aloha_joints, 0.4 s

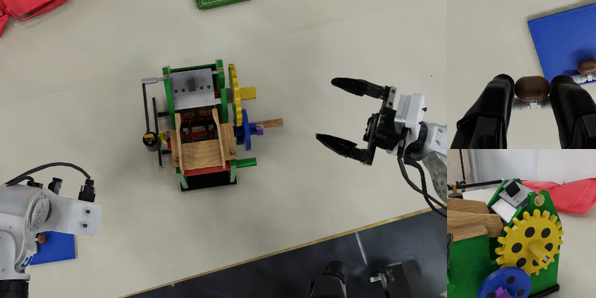R joints -52 -90 71 5 105 -37 57, 317 -174 207, 55 83 10, 84 -55 -1, 81. L joints -74 79 -60 16 8 -14 -78, 312 268 88, 15 7 -99, -89 45 -10, 18. Camera 149 32 835, 24 -7 -97, -27 -96 0
[-1.289, 1.374, -1.044, 0.274, 0.144, -0.237, -1.360, 0.22, -0.908, -1.568, 1.244, 0.094, 1.826, -0.642, 0.988, 0.99]

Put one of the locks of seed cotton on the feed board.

[-1.413, 1.351, -1.007, 0.420, 0.158, -0.673, -1.367, 0.20, -0.908, -1.568, 1.244, 0.094, 1.826, -0.642, 0.988, 1.00]
